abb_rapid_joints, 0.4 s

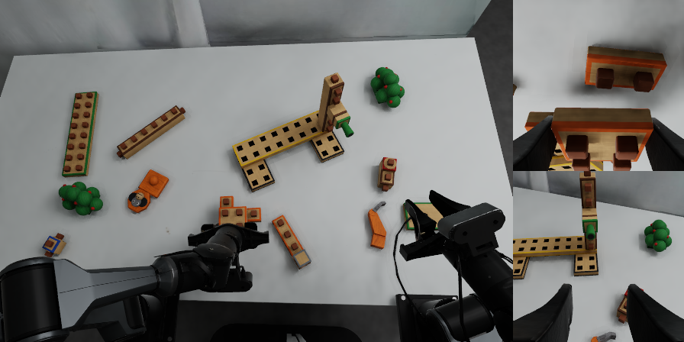R joints 20 20 -24 1 34 -1, 179 -233 259, 84 33 -43, 35 -93 -4, 39. L joints -69 85 -32 45 40 76, 177 116 70, 49 3 -87, -4 100 2, 63. Camera -2 -2 869, 37 8 -93, 2 -100 -8
T_ROB_R: MoveAbsJ [19.7,19.9,-23.6,0.8,34.2,-0.9], vmax, fine, tool0;
T_ROB_R: g_MoveTo 39.3;
T_ROB_L: MoveAbsJ [-69.1,85.3,-31.8,45.2,40.5,76.1], vmax, fine, tool0;
T_ROB_L: g_MoveTo 62.9;

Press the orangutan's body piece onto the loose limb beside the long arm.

T_ROB_R: g_MoveTo 39.1;
T_ROB_L: MoveAbsJ [-71.5,86.5,-29.1,50.6,36.0,72.3], vmax, fine, tool0;
T_ROB_L: g_MoveTo 21.8;
